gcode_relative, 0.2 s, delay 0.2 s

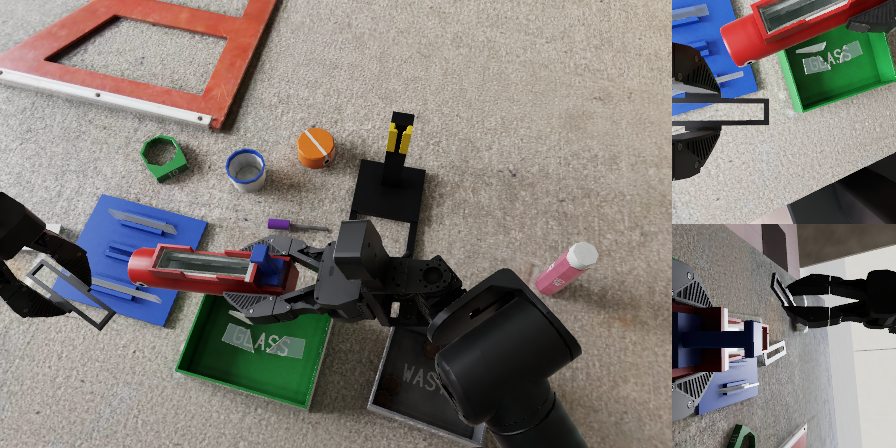R 327 163 137, -8 93 -35, 99 5 -9, 52. L 252 355 161, -11 -23 -97, -95 32 3, 37. Camera 157 -5 761, 40 10 -91, 25 -97 0

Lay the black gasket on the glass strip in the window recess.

T1 G91 G1 X0.0 Y0.0 Z0.0 A0.0 B0.0 C0.0 S37.6
T2 G91 G1 X24.9 Y-40.7 Z14.3 A-1.1 B1.7 C6.9 S23.5
